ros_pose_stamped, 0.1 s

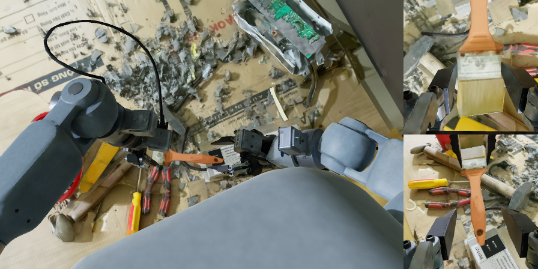R 287 -124 153, 42 67 -62, 85 -53 0, 51. L 352 -19 118, -16 -26 -95, -85 53 0, 45. Camera 82 1 1189, 24 -11 -96, -43 -90 0
right_pose: {position: {x: 0.2875, y: -0.1241, z: 0.1529}, orientation: {x: -0.787, y: -0.437, z: -0.381, w: 0.211}}
right_gripper: {position: 0.0507}
left_pose: {position: {x: 0.3521, y: -0.0185, z: 0.1177}, orientation: {x: 0.478, y: -0.865, z: 0.076, w: 0.136}}
left_gripper: {position: 0.0454}

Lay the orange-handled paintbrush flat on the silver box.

right_pose: {position: {x: 0.2919, y: -0.1170, z: 0.1458}, orientation: {x: -0.785, y: -0.441, z: -0.380, w: 0.213}}
right_gripper: {position: 0.0453}
left_pose: {position: {x: 0.3525, y: -0.0184, z: 0.1178}, orientation: {x: 0.478, y: -0.865, z: 0.076, w: 0.135}}
left_gripper: {position: 0.0311}
